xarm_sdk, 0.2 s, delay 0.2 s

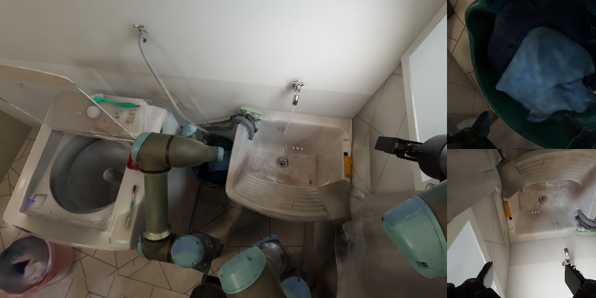R 387 -264 1038, 46 3 -89, -1 100 3, 87. L 552 324 183, 6 -43 -90, 45 82 -36, 87. Camera 98 -8 1525, 34 22 -92, 33 -94 -10
right.set_servo_cartesian([387.0, -264.0, 1037.8, 178.2, 27.5, 179.7])
right.set_gripper_position(844)
left.set_servo_cartesian([551.7, 323.7, 182.8, -158.3, 14.3, 156.5])
left.set_gripper_position(846)

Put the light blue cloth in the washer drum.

right.set_servo_cartesian([386.7, -263.7, 1037.9, 178.3, 27.5, 179.7])
right.set_gripper_position(850)
left.set_servo_cartesian([546.1, 323.2, 107.5, -158.3, 14.3, 156.6])
left.set_gripper_position(850)
